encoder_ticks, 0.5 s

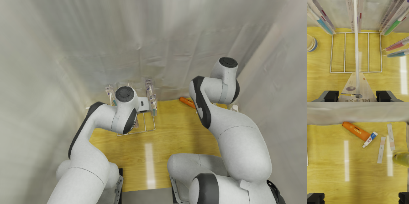R joints -7 -36 -11 -152 -8 116 31, 329 -348 347, -2 0 -100, 3 -100 0, 78. L joints -7 -46 -29 -163 -19 128 20, 287 53 315, 17 2 -98, 10 -99 0, 41. Camera -91 -42 1126, 48 -2 -88, -5 -100 -1
1966,1639,1919,316,1957,3364,2400,78,1970,1522,1715,192,1835,3504,2281,41

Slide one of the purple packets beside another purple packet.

1966,1639,1919,316,1957,3364,2400,78,2040,1659,1711,264,1879,3569,2297,36
